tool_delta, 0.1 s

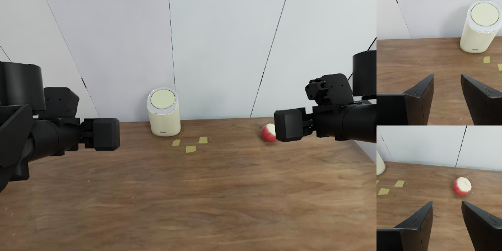R 259 295 323, -8 64 77, 99 -4 14, 31. L -235 302 295, -5 65 76, 100 4 3, 31. Camera 574, -1 69 72, 100 1 0

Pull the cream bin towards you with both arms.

R504473536508504476506 L503506536496503524508
